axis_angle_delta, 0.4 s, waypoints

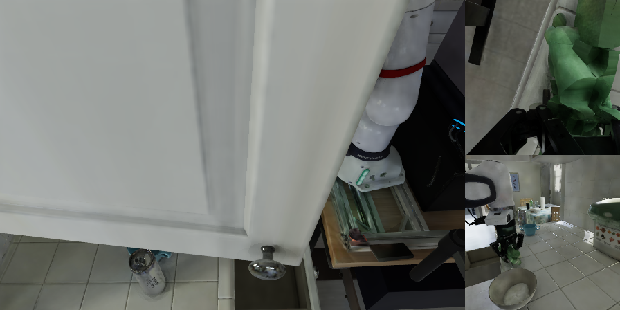R 434 -25 31, 1 0 -100, 95 32 1, 40. Camera 422 614 819, -3 -66 -75, -100 4 0

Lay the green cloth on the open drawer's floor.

position: 0.0 -0.1 1.1; rotation: -0.26 0.83 0.49 1.0; gripper: 0.0
